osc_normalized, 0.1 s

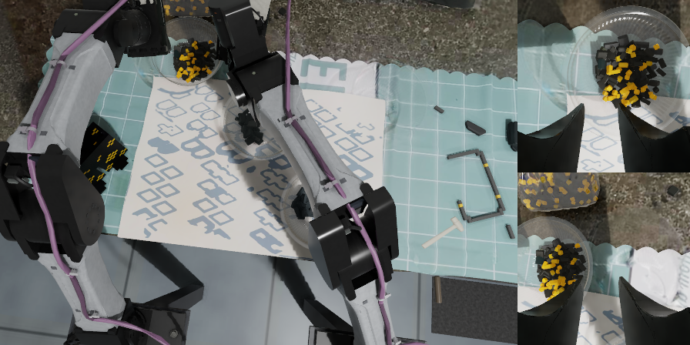R 564 94 143, 82 21 -54, 13 -97 -19, 34. L 548 250 116, 61 -4 -79, 11 -99 13, 32. Camera 157 -1 771, 23 3 -97, 12 -99 0

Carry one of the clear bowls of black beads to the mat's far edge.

[-0.026, -0.037, 0.014, 0.002, 0.010, -0.002, 0.22, -0.036, -0.045, 0.003, 0.000, 0.000, 0.000, 0.23]
